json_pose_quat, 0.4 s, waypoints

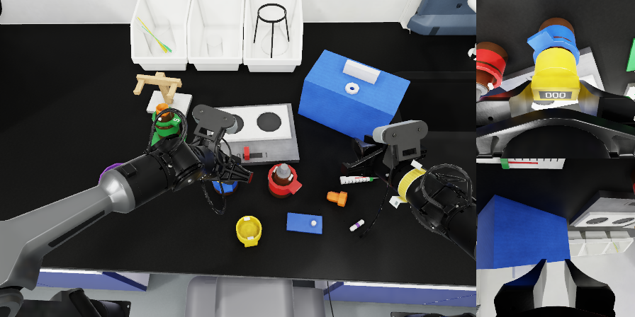R 340 -208 137, 82 31 -48, -30 95 9, 22. L 301 77 113, 46 -18 -87, 36 93 -1, 52. Camera -9 4 697, 48 6 -87, 4 -100 -4
{"right": {"position": [0.340, -0.208, 0.137], "rotation": [0.497, -0.111, 0.853, 0.116], "gripper": 0.022}, "left": {"position": [0.301, 0.077, 0.113], "rotation": [0.252, 0.177, 0.950, -0.050], "gripper": 0.052}}

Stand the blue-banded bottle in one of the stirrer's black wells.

{"right": {"rotation": [0.497, -0.110, 0.853, 0.115]}, "left": {"position": [0.296, 0.076, 0.112], "rotation": [0.238, 0.308, 0.916, -0.094], "gripper": 0.011}}
